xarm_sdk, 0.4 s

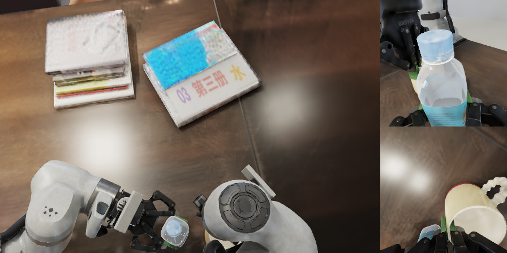R 195 -31 78, 7 5 -100, -79 -60 -8, 6. L 177 54 75, -48 -84 -26, -87 49 0, 56. Camera 115 36 848, 39 -5 -92, -13 -99 0
right.set_servo_cartesian([194.6, -30.8, 78.3, -175.5, -0.2, -52.8])
right.set_gripper_position(61)
left.set_servo_cartesian([177.4, 53.9, 74.6, 179.6, -75.0, -119.2])
left.set_gripper_position(545)

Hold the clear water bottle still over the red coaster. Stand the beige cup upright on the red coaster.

right.set_servo_cartesian([194.6, -30.8, 78.3, -175.4, -0.3, -52.8])
right.set_gripper_position(345)
left.set_servo_cartesian([177.0, 54.4, 74.3, 179.8, -74.9, -119.4])
left.set_gripper_position(162)
